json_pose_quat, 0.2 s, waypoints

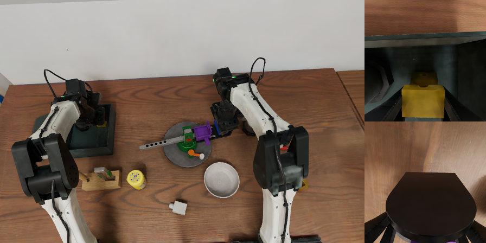R 423 -169 101, 0 3 -100, -98 -19 -1, 60. L 509 320 50, 32 -1 -95, -3 -100 0, 36. Camera 55 -3 819, 48 -3 -88, -6 -100 -1
{"right": {"position": [0.423, -0.169, 0.101], "rotation": [0.013, -0.772, 0.635, 0.009], "gripper": 0.060}, "left": {"position": [0.509, 0.320, 0.050], "rotation": [0.003, 0.987, -0.015, 0.161], "gripper": 0.036}}

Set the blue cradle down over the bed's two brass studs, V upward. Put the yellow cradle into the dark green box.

{"right": {"position": [0.418, -0.169, 0.089], "rotation": [0.013, -0.770, 0.638, 0.007], "gripper": 0.048}, "left": {"rotation": [-0.001, 0.987, -0.015, 0.161], "gripper": 0.024}}
